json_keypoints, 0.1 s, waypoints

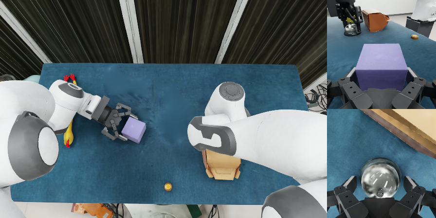R 504 -159 19, 0 1 -100, -53 85 0, 85. L 477 159 37, -34 -86 -37, -93 37 0, 85. Camera 215 13 890, 38 2 -92, 4 -100 0
{"right": {"points": [503.4, -159.5, 139.1, 531.5, -203.0, 18.8, 476.0, -114.3, 19.3]}, "left": {"points": [518.4, 262.7, 81.7, 428.8, 178.6, 36.5, 526.1, 139.9, 36.9]}}

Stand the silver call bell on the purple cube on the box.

{"right": {"points": [503.4, -160.0, 141.0, 531.8, -203.6, 20.8, 476.2, -114.6, 21.2]}, "left": {"points": [518.0, 262.4, 82.7, 428.6, 178.4, 36.7, 526.3, 140.0, 36.7]}}
